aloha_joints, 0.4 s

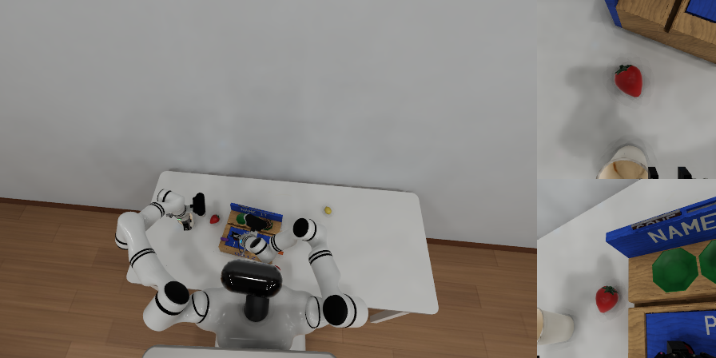R joints 93 112 1 75 34 -38 -22, 360 124 92, 44 39 -81, -18 -84 -51, 0. L joints -57 -66 158 63 81 55 -122, 399 344 105, 10 2 -100, -98 -19 -10, 25. Camera -112 -28 1396, 51 1 -86, 4 -100 1
[-0.994, -1.155, 2.749, 1.093, 1.412, 0.957, -2.126, 0.41, 1.630, 1.947, 0.011, 1.310, 0.602, -0.655, -0.387, 0.00]

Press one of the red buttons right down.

[-1.073, -1.147, 2.772, 1.260, 1.454, 0.990, -2.212, 0.41, 1.626, 1.952, 0.009, 1.303, 0.598, -0.653, -0.387, 0.00]
